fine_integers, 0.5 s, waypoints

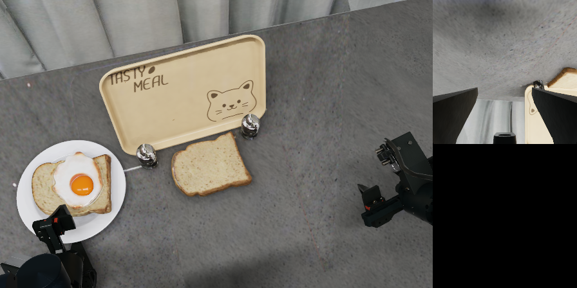R 349 -310 121, 63 12 -77, -17 99 1, 69. L 447 214 48, 85 -7 -52, -52 4 -85, 83. Camera 186 25 839, 39 -12 -91, -29 -96 0
34879,-30995,12098,-2048,24365,859,6883,44689,21384,4756,-15434,16781,-9405,8262

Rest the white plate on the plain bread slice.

34877,-30996,12090,-2043,24376,862,6956,46468,21178,4474,-15499,16858,-9340,6541
